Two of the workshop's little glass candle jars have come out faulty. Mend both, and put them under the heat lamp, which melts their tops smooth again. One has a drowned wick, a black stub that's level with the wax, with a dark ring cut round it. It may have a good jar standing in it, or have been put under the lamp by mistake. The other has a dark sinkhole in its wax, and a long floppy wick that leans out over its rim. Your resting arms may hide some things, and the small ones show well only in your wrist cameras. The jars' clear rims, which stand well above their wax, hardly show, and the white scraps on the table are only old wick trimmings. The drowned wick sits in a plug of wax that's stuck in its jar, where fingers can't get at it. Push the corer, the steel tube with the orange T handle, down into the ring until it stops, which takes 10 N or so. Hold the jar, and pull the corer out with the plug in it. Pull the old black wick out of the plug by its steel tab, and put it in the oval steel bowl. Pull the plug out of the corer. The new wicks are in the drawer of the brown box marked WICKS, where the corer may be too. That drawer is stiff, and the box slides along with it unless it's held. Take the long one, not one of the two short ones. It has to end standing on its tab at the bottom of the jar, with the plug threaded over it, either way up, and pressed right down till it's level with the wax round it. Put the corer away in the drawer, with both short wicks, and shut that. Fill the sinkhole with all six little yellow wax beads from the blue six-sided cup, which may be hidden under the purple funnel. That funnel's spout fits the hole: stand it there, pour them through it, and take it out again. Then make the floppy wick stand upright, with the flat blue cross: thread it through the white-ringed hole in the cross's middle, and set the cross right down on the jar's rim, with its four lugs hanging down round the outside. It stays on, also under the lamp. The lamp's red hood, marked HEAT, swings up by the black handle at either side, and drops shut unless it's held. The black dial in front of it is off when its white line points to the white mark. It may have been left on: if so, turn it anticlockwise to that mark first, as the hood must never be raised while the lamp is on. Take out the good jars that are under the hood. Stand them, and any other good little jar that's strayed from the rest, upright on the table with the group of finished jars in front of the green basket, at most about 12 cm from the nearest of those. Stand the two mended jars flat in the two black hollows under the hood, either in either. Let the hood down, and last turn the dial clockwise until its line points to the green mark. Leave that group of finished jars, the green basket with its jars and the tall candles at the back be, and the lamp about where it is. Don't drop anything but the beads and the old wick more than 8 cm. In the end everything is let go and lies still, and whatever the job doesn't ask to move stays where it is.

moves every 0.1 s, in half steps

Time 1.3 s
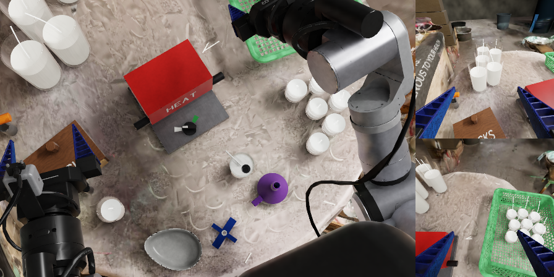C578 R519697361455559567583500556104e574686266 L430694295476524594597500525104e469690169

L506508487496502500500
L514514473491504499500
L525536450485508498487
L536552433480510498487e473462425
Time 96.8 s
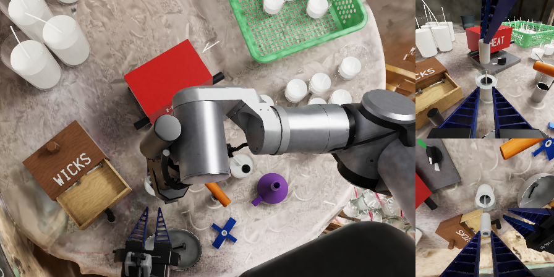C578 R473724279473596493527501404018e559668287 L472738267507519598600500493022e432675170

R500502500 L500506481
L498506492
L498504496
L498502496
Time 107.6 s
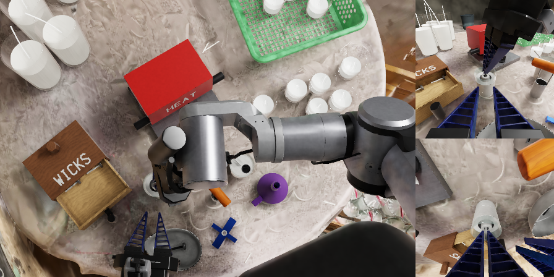C578 R472743279472596493526501403008e561671285 L472739265507519598600500493024e432674169

R503512499
R505514499
R507516500
R509516501
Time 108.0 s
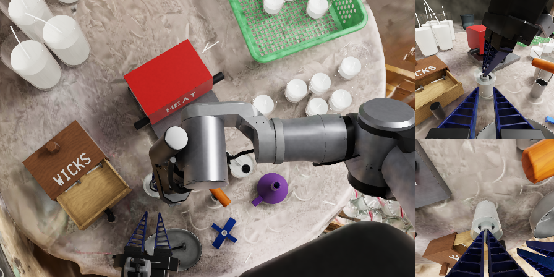C578 R473745279471596493526501403008e562672285 L472739265507519598600500493024e432674169

R512518500
R509514501
R510512499
R513514498
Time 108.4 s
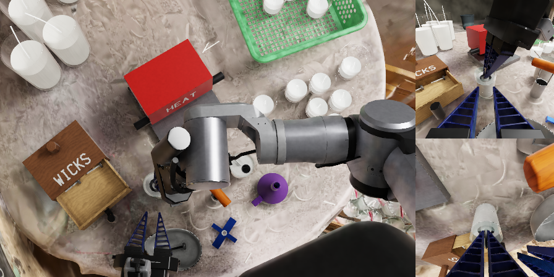C578 R473746279471595493526501403008e563672284 L472739265507519598600500493024e432674169

R514514499e506496506
R517516499e506496506
R519518500
R519518500
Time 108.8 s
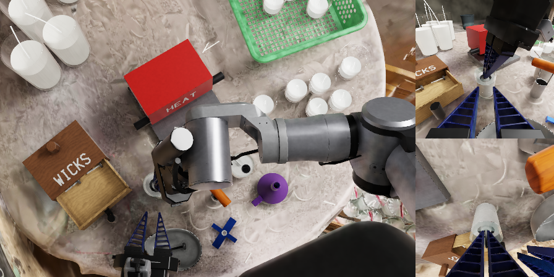C578 R473746279469595493526502404008e563671285 L472739265507519598600500493024e432674169

R500500500500500500500
hold
R504504500
R504504500
R504492500 L500492496
R504480500 L500484488
R502454501 L504478486493502503500
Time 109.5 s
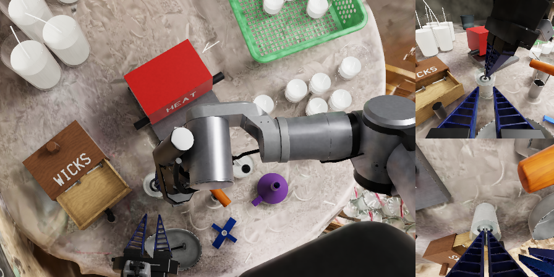C578 R474743279470595493526501403008e564670286 L472737263507520598600501493024e431672168

R497434501 L508474486488506509500
R513436522 L523492505477518512500
R532446540 L535514519463528515500
R553462567 L547512523467538508500
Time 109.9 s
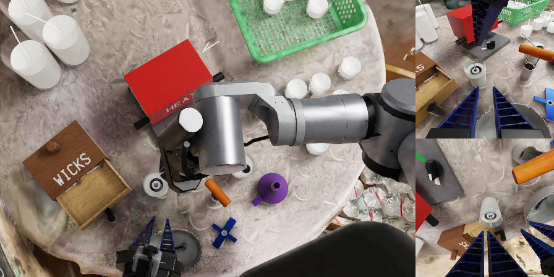C578 R478731284470595493526501404008e569666291 L478739263519542589597506476024e424666169

R561470577 L555508521472546500500
R566476584e559488510 L555508517483550494495
R565476579e553490504 L562498517492552486495
R549482558 L556492512505544484495
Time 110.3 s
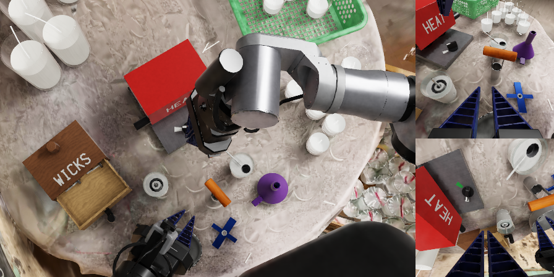C578 R491726300470595493527502404008e579662294 L492739265553548570581496442020e419663178

R525494529 L523496509511524490500
R517498515 L514506499511522486500
R513498510 L518500497524526484500e606576445
R506500509 L512492503534522478500
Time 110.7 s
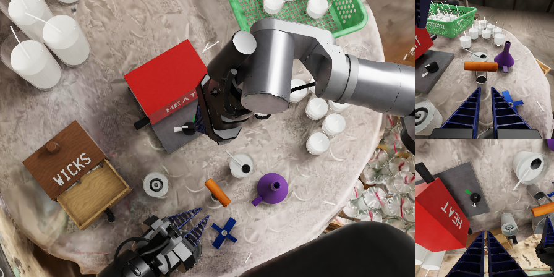C578 R494725304470595494526502403008e582661294 L499738265571532562566498425019e435676167

L500510500522510487500
L491524504505498496500
L495514501
L498504503
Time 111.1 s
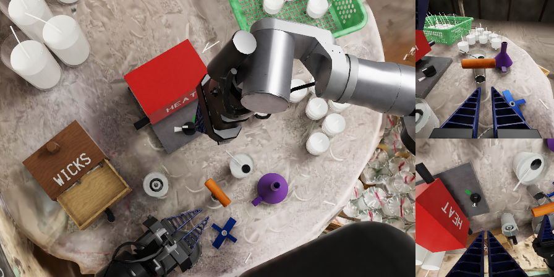C578 R494725304470595494526502403008e582661294 L498741265573526563565500424019e442681168

hold
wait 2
L506502509
L512504512
L523508521500498500494
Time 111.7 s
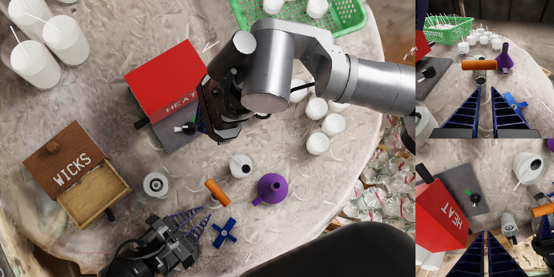C578 R494725304470595493526502403008e582661294 L500741267573526563566500425018e443682169

L526512523500498500494
L525510520
L517508518
L517506515
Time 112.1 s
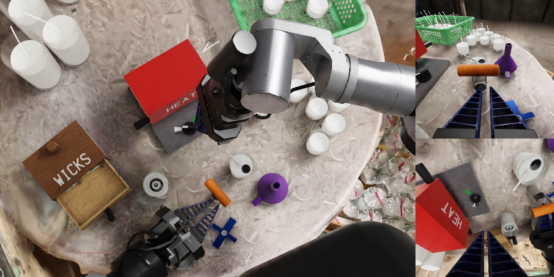C578 R494725304470595493526502403008e582661294 L504743270572526564566500425014e446684172

L513504513
L513504510
L511504509
L511504509
